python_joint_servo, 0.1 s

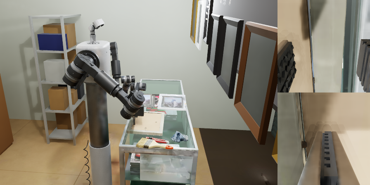R joints -36 75 11 -105 54 99 -2, 318 -155 41, 4 -1 -100, 100 -6 4, 0. L joints -99 -114 164 -97 -2 123 16, 296 -14 52, 0 0 -100, -100 5 0, 40. Camera 511 -1779 877, -9 93 -34, 100 10 0
right.servo_j([-0.630, 1.317, 0.185, -1.830, 0.941, 1.727, -0.044])
right.gripper.move(0.000)
left.servo_j([-1.726, -1.995, 2.858, -1.691, -0.038, 2.140, 0.284])
left.gripper.move(0.040)

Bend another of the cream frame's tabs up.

right.servo_j([-0.627, 1.317, 0.183, -1.830, 0.944, 1.726, -0.042])
left.gripper.move(0.039)
